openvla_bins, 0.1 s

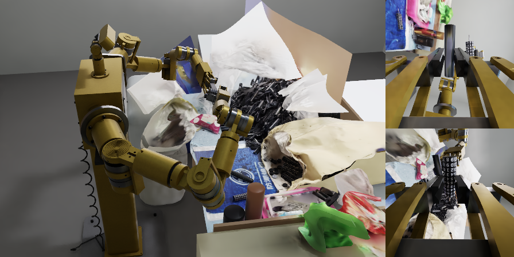R 108 -138 1651, 3 -25 97, 29 -92 -25, 20. L 94 -144 1770, 23 61 -76, 20 -79 -57, 18. Camera 1211, 0 -83 -56

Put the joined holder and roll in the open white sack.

127 123 135 129 128 130 0 128 120 121 110 118 128 0
